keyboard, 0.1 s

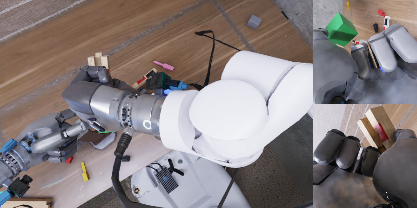R -111 396 132, -19 70 68, 98 15 13, 34, tips -23 -143 236, -20 -182 236, -4 -138 138, 19 -142 130, 32 -145 124. L -133 432 57, 98 13 13, -18 87 46, 58, tips -55 135 231, -53 201 232, -18 138 131, 4 142 127, 22 145 123. Camera 768, 0 98 21, 100 0 0

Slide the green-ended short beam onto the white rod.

R> x34 L> d3 w1 z3
